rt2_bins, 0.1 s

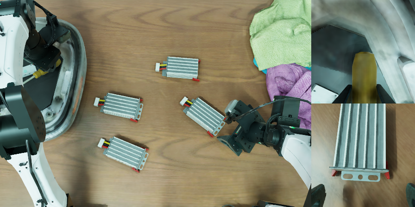R 262 -192 37, 35 53 -77, 81 -59 -4, 83. L 425 325 111, 1 -2 -100, -53 -85 1, 23. Camera 30 27 906, 33 -1 -94, 0 -100 1

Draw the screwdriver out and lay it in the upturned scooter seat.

0 128 128 128 128 128 128 18 129 128 127 120 115 130 207
